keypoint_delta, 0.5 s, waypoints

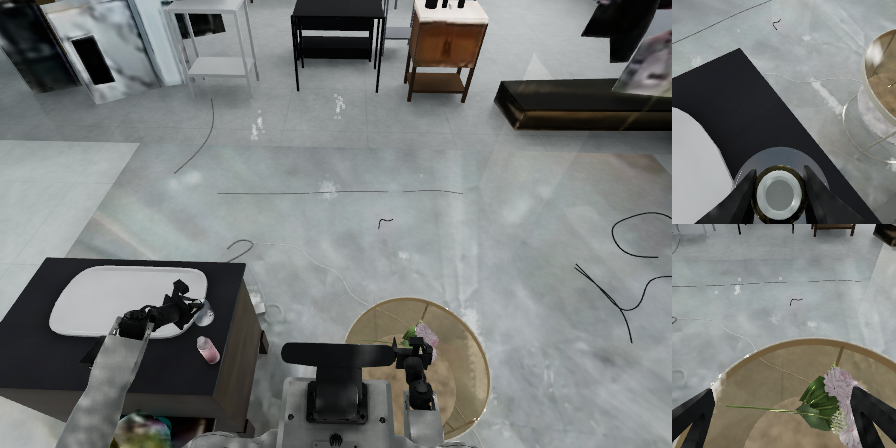R 249 1174 496, 1 35 94, 100 2 -2, 89. L -445 1027 557, 48 61 63, 80 -1 -60, 30. Camera 1464, 0 75 66, 100 0 0

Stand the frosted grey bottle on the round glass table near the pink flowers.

R502502499 L659495478499494500551493469
